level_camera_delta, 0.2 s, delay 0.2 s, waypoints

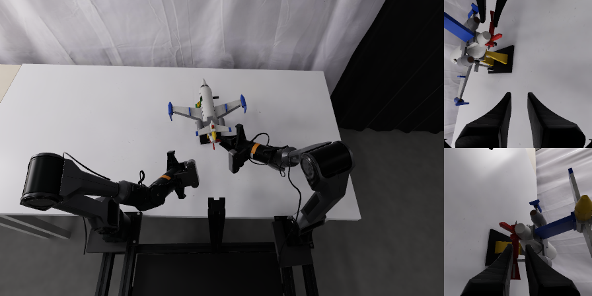R 24 786 474, -79 35 51, -8 -87 48, 16. L -104 803 379, 34 60 72, 19 70 -68, 20. Camera 918, 2 87 49, 100 -2 0

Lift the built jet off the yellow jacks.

R512490490500500499499 L500500500500500501501
